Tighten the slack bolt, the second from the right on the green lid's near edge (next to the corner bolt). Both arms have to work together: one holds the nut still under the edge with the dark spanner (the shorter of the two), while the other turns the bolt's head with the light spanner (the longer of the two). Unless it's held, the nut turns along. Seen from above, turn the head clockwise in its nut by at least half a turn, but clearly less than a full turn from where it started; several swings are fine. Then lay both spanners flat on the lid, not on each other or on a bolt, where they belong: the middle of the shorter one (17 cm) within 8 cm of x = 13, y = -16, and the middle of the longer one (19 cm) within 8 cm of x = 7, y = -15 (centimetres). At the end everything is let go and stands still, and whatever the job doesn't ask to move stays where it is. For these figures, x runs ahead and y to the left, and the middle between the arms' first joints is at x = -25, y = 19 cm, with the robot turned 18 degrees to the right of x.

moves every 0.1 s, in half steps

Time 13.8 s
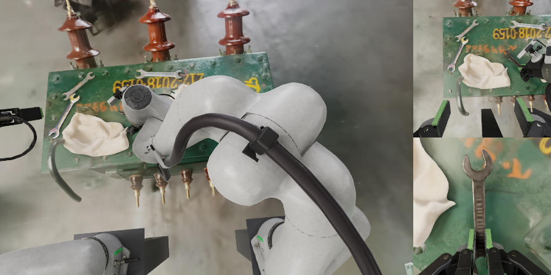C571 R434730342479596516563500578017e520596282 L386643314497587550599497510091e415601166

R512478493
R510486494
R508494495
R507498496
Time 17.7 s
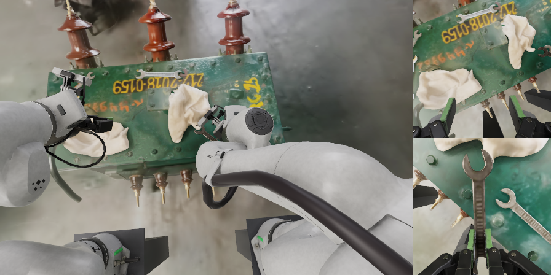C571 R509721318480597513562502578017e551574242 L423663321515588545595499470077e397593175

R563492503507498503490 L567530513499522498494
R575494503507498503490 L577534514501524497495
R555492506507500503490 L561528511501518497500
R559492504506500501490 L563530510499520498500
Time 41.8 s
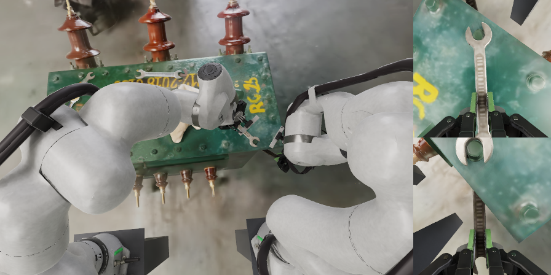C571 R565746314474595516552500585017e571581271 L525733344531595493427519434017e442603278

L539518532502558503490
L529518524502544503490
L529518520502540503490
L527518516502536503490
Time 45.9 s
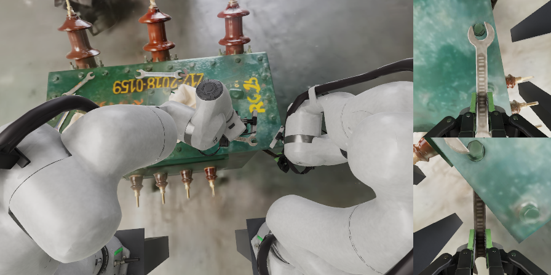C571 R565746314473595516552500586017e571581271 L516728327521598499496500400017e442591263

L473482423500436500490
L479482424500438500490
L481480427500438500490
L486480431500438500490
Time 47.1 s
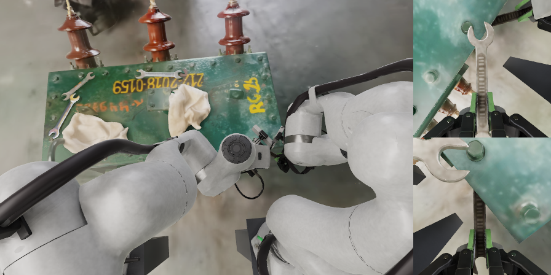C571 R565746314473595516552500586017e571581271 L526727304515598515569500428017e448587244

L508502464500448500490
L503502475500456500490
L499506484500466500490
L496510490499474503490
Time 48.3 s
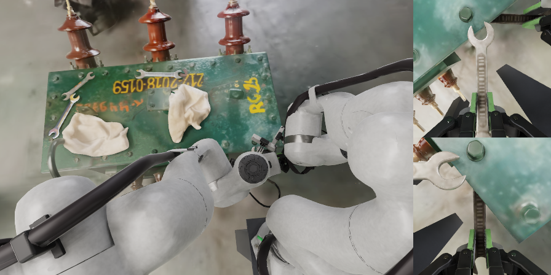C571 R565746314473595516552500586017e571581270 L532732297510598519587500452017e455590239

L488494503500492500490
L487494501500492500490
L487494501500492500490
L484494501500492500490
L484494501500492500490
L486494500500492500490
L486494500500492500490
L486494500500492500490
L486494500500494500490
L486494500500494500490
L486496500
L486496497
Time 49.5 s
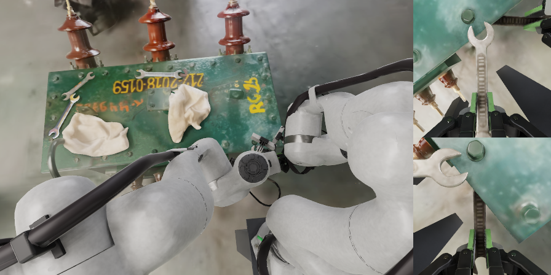C571 R565746314473595516552501586017e571581270 L531731298510598519588500452017e455590239

L486496497
L486496497
L486496497
L486496497
L488496496
L489496493
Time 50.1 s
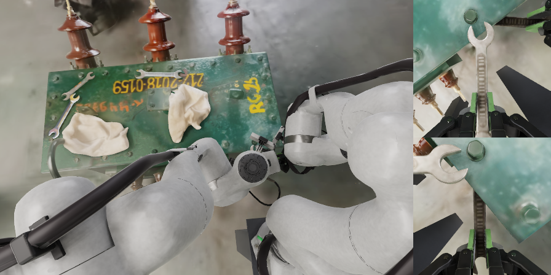C571 R565746314473595516552501586017e571581270 L531732298510598519589500454017e455590239

L491496494
L492496495
L492494495
L492494495
L493498500e494496501
L491502508e499500506
L491506512e501502509
L491506512e501502509
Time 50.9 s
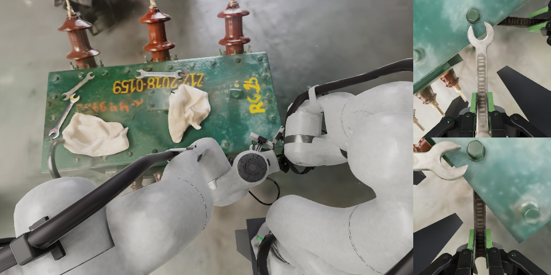C571 R565746314473595516552501586017e571581270 L530732299509598519589501455017e455590239

L494504509
L497504507
L499502506
L498502504
L498502504
L498502504
L498502504
L498502504
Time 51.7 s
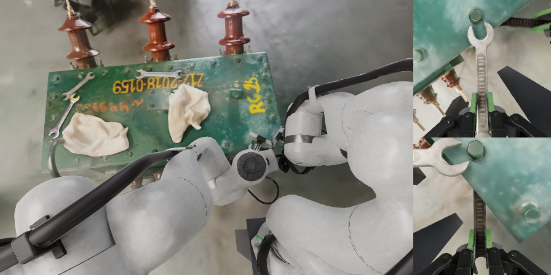C571 R565746314473595516552501586017e571581270 L530732299509598520589501455017e455591239

L499502503
hold
hold
L502502496
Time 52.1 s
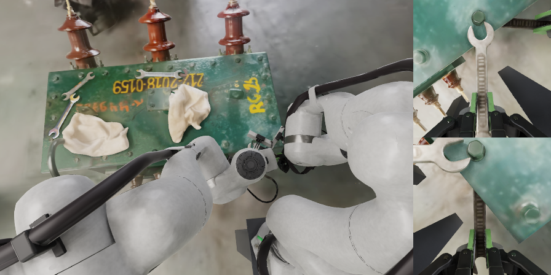C571 R565746314473595516552501586017e571581270 L529732300509598519589501455017e455591240

L504502495
L503500498
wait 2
L505502504
L506504510
L507504515
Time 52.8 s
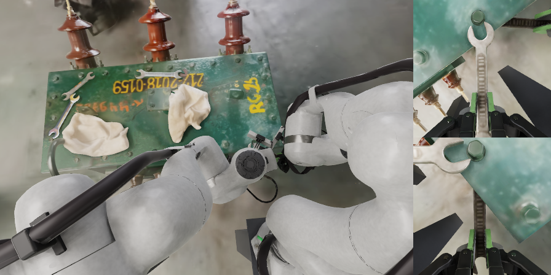C571 R565746314473595516552501586017e571581271 L529732300509598519589501454017e455591240

L510504520
L512502516
L514502519
L515502524
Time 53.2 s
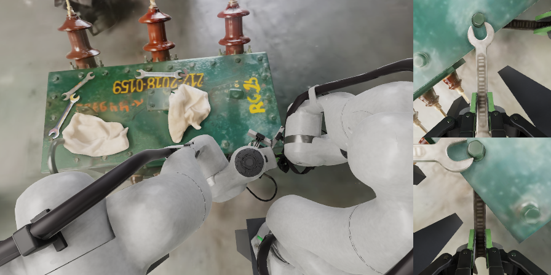C571 R565746314473595516552501586017e571581271 L529732301509598519588501453017e455591241

L515502524
L514502529
L513502532
L510504524
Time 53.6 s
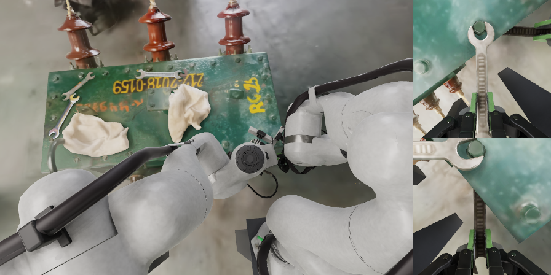C571 R565746314473595516552501586017e571581271 L530732304510598519588500453017e456592242

L508504516
L505504508
L506504506
L505504504
L505504504
L505504504
L505504504
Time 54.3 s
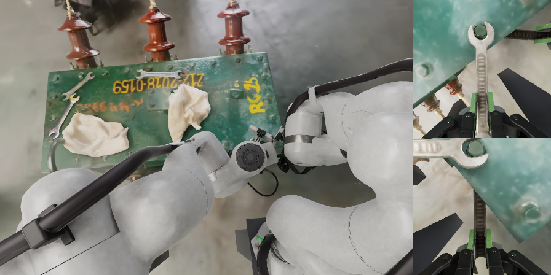C571 R565746314473595516552501586017e571581271 L530732305510598520588500453017e456592243

L505504504
L505502504
L504502502
hold
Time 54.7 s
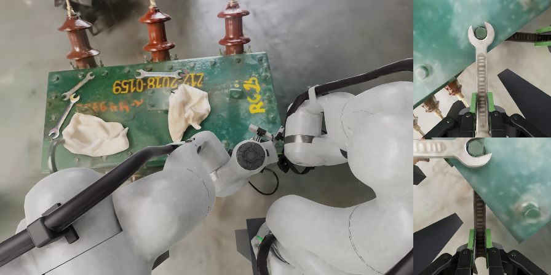C571 R565746314473595516552501586017e571581271 L531733306510598520589500454017e457593243

hold
hold
hold
hold
hold
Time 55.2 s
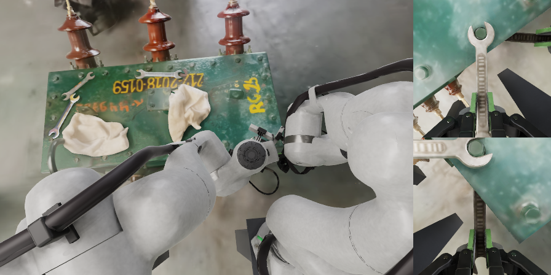C571 R565746314473595516552501586017e571581271 L531733306510598519589500454017e457593243

hold
hold
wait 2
L492500503503508505490
L487500506506518510490
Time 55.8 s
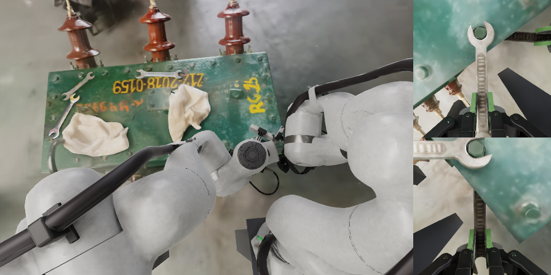C571 R565746314473595516552501586017e571581271 L531733306509598519589500454017e457593243

L479498511511530517490
L473494517516540523490
L470492523518546522490
L469490526519548519490
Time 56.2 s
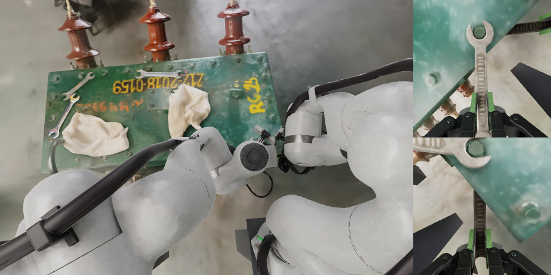C571 R565746313473595516552501586017e571581271 L528733308504597523578511438017e457592242

L470490531515552512490
L466488536511556507490
L467488542508558502490
L467488546508560497490
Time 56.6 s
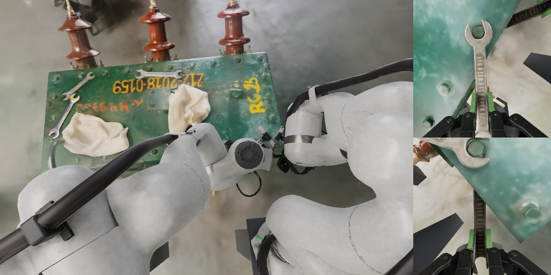C571 R565746313473595516552501585017e571581271 L524733312505597524559517421017e455592245

L470488547507560496490
L474488549506560494490
L478490549506558494490
L481494549506558494490
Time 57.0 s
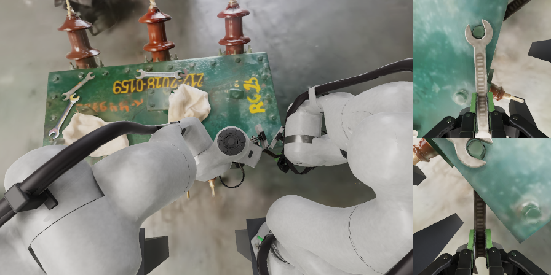C571 R565746313473595516552501585017e571581271 L520733318512597521534516407017e450591253

L486498549506556494490
L488500550506556494490
L492504552504556495490
L495508553505556497490
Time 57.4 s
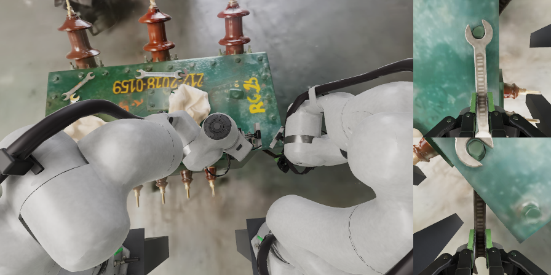C571 R565746313473595516552501585017e571581271 L518734324519597517507516402017e444592262

L499510552505556497490
L502514553503556498490
L507514552503556498490
L508516551502556499490
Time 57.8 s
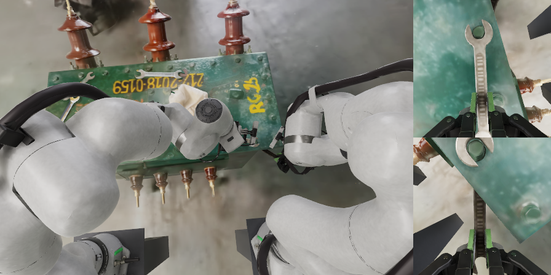C571 R565746313473595516552501585017e571581271 L518734330524596513484517403017e439594271

L513514551502556499490
L516514549503556501490
L521514548503556501490
L522512547504558500490
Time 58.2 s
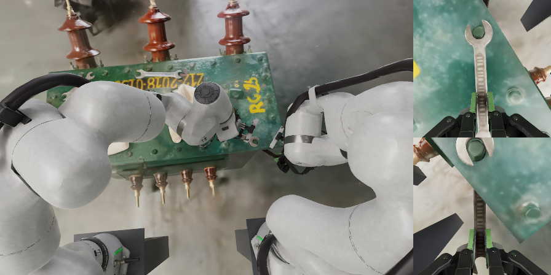C571 R565746313473595516552501585017e571581271 L520734337527596504455517412017e433599280

L527512547504558500490
L530512545504558500490
L534512543503558501490
L534512540504558502490
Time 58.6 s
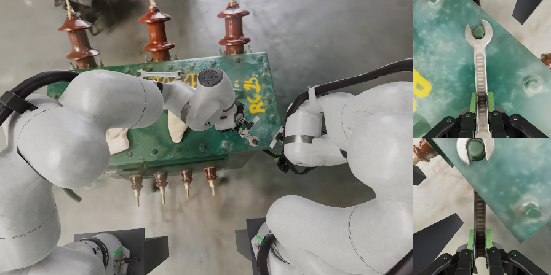C571 R565746313473595516552501585017e571581271 L524734343528596496433517428017e430605287

L538512538506558501490
L538512535506556501490
L530512526504542500490
L530512521503538501490
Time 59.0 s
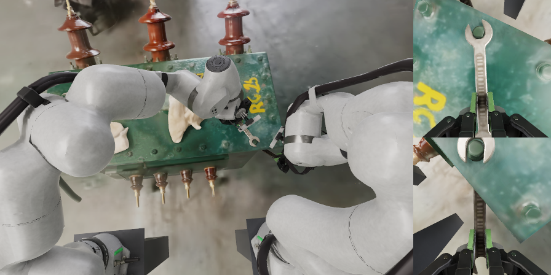C571 R565746313473595516552501585017e571581271 L528734347527596490418518445017e430612292

L528512518504536502490
L528512518504534502490
L526512515506530501490
L525510513506528501490
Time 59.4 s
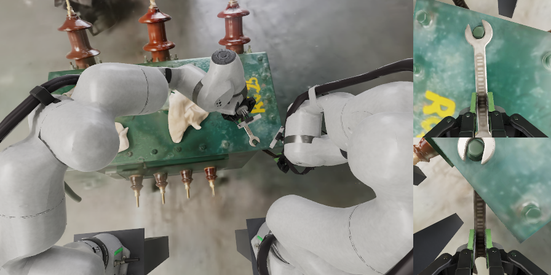C571 R565746313473595516552501585017e571581271 L531734349526595486411518458017e431616294

L524510511507526503490
L524510511505528504490
L522510510505524504490
L517510508505518504490
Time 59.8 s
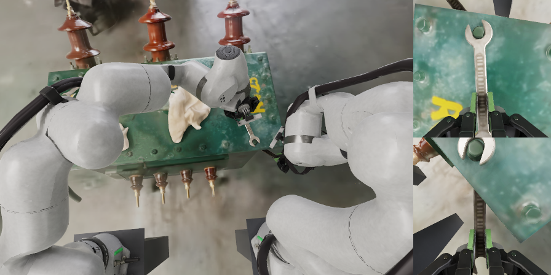C571 R565746313473595516552501585017e571581271 L533734350525595483407519467017e432619296

L513510506505512504490
L509510504507508503490
L508510505508506505490
L507510503508504505490
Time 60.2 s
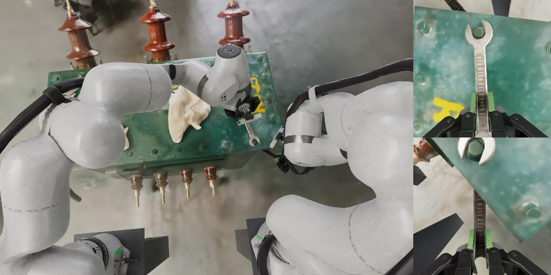C571 R565746313473595515552501585017e571581271 L533735350525595482407519469017e433621296

L507510503508504505490
L507510503508504505490
L507510503508504505490
R500500500502504499490 L504506502505500508490
R500500496502506499490 L499502503502494515490
R505500490502510499490 L490492499498480523490
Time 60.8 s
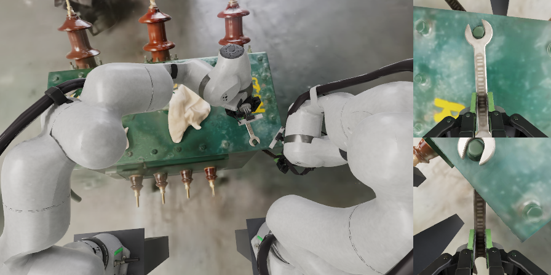C571 R564746313473595516554501584017e571581271 L534734350523596483406517470017e434621296

R513502487502512499490 L482482497495468529490
R525502484502508499490 L469474496494458528490
R542502484 L458464498494450525490
R563504480500504496490 L442460498497446518490
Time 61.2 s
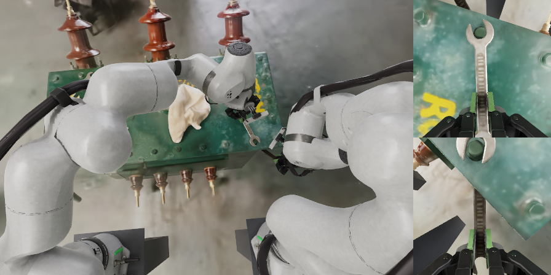C571 R564746312473595518557501582017e571581270 L531733349515597481412505454017e436619294

R586506475499506494490 L428460498498442513490
R609508470495510489490 L420468489497440511490
R620508473495512489490 L417474481497440507490
R627504485496512490490 L435486475497440502490
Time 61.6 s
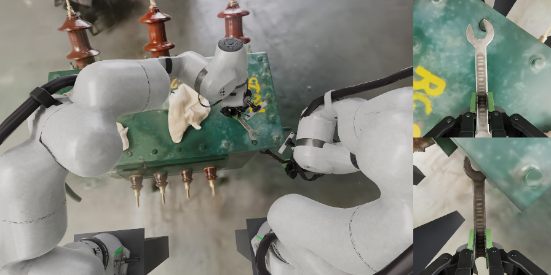C571 R574747308475595516557501582017e575582269 L525729350516597483426501432017e433613291

R631502494497512492490 L452492469497438499490
R633500498499512494490 L468498463496438498490
R630498501500512496490 L476500461496440498490
R600496509501512497490 L475498468497454499490
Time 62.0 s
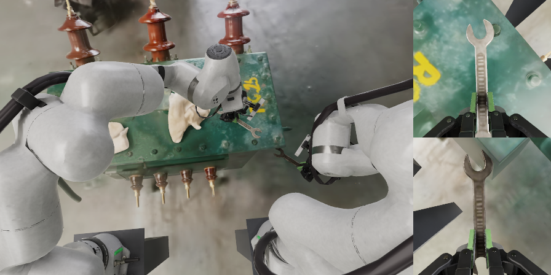C571 R589748305477596514558502582017e579582267 L524729347523596486446500416017e431608289

R602496512503512498490 L474496474499454498490
R606494512503510498490 L475496475499450498490
R595496512503510498490 L474496481499458498490
R589496511502510499490 L474496476499456498490
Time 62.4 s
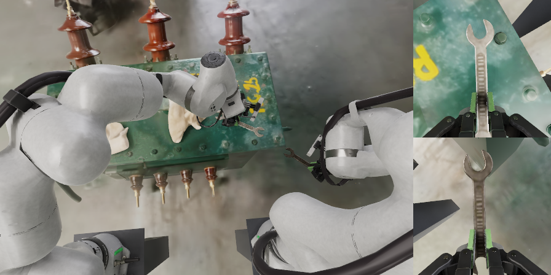C571 R598748305477596515558501582017e581582265 L524730344528595489462500408017e430606287

R582498510502510499490 L476496477499450498490
R567500510501510497490 L479498473500444496490
R556500510501510497490 L479498470500440496490
R546500509501510497490 L478498469500438496490
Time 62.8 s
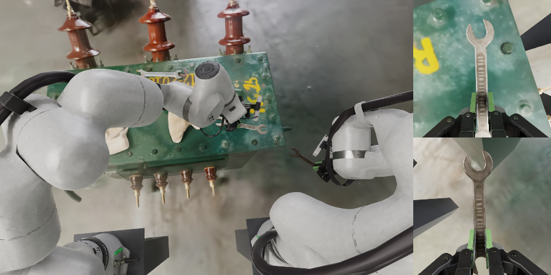C571 R602747305477596515558501582017e583582265 L526731342534594494484500401017e431604285

R543500509501510497490 L475498471501438497490
R543500509501510497490 L472500475501444497490
R543500509501510497490 L472504477503450498490
R543500509502510499490 L470510486502464499490
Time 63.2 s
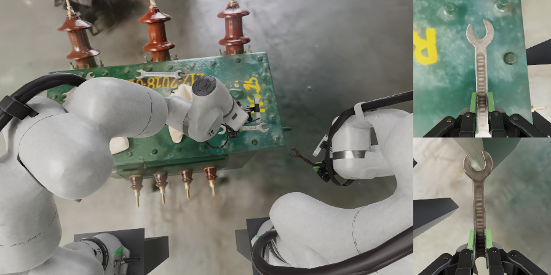C571 R602748305477596515558502582017e583582265 L527733339537593502506499400017e433602282

R541500510502510499490 L469512491503474501490
R541498510501510497490 L469512496501482502490
R544498510502510496490 L471512499501484502490
R544498510502510496490 L475510501501486502490
